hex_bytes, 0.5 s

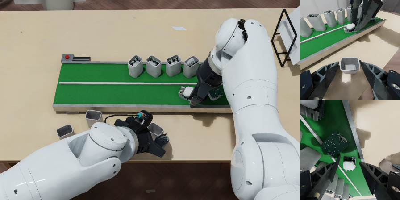R 114 814 581, -31 94 13, -38 0 -92, 51. L -5 830 465, 44 69 57, 79 1 -62, 55. Camera 869, -2 82 57, 100 2 0

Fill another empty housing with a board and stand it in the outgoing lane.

80A80181680F7F3804FFF7F18048088048007F2FFF
